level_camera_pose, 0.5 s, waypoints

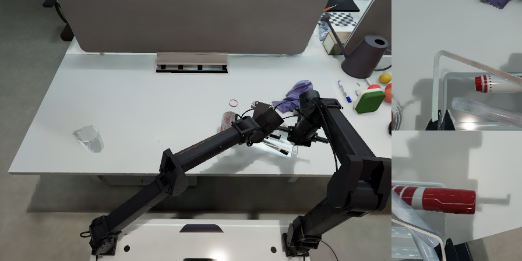R 364 734 442, 7 99 14, 94 -2 -35, 2. L 231 736 509, 25 73 64, 93 1 -37, 2. Camera 841, 0 83 56, 100 -1 0
R591683360507599514594498465002 L558684377525573564593501463002

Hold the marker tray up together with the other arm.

R591690361506599515594499465000 L558690377524572565593502463000
